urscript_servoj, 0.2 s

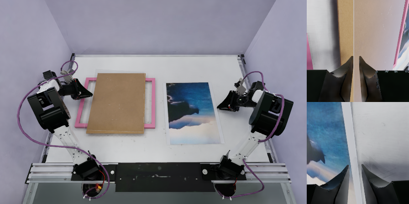R joints -26 111 64 -31 -45 -9, 349 -354 26, 45 56 -70, -6 -76 -65, 18. L joints 29 120 85 -42 54 8, 408 380 68, 51 -64 -58, 2 -67 74, 8. Camera -156 28 934, 51 0 -86, 0 -100 0
servoj([-0.4622, 1.9345, 1.1192, -0.5441, -0.7823, -0.1522]) # right
rq_move(205) # right
servoj([0.5013, 2.0952, 1.4785, -0.7286, 0.9439, 0.1335]) # left
rq_move(232) # left

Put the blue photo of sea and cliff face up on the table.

servoj([-0.4781, 1.8872, 1.1513, -0.6112, -0.8580, -0.1650]) # right
servoj([0.5017, 2.1016, 1.4772, -0.7318, 0.9497, 0.1374]) # left
rq_move(255) # left
